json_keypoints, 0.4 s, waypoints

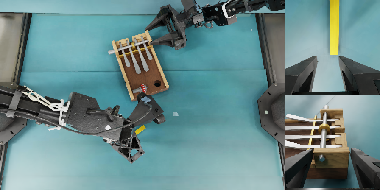R 264 -25 51, -33 94 -13, 94 33 -2, 45. L -77 60 49, 1 -1 -100, -79 -62 0, 27. Camera -134 -1 685, 28 1 -96, 1 -100 0
{"right": {"points": [303.3, -137.1, 66.2, 233.4, -35.3, 51.7, 294.8, -14.1, 50.6]}, "left": {"points": [-77.7, 61.2, 168.5, -95.4, 45.8, 48.5, -58.4, 74.7, 48.5]}}

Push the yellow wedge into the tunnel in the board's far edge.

{"right": {"points": [304.8, -137.6, 66.2, 256.6, -28.2, 51.3, 276.1, -21.6, 51.0]}, "left": {"points": [-86.5, 62.4, 159.6, -104.7, 48.8, 39.5, -67.4, 76.9, 39.7]}}
